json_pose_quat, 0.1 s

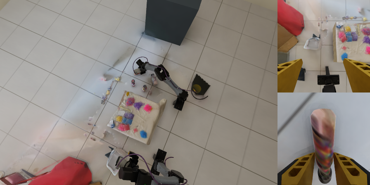R 523 -512 -198, 23 -7 -97, 70 -68 22, 39. L 274 345 305, 48 0 -88, -2 -100 -1, 93. Camera 292 104 1285, 10 -24 -97, -92 -40 1
{"right": {"position": [0.523, -0.512, -0.198], "rotation": [0.079, 0.911, 0.395, 0.094], "gripper": 0.039}, "left": {"position": [0.274, 0.345, 0.305], "rotation": [0.003, -0.969, 0.009, -0.245], "gripper": 0.093}}

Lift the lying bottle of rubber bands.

{"right": {"gripper": 0.000}, "left": {"position": [0.292, 0.314, 0.299], "rotation": [0.003, -0.961, 0.010, -0.277]}}
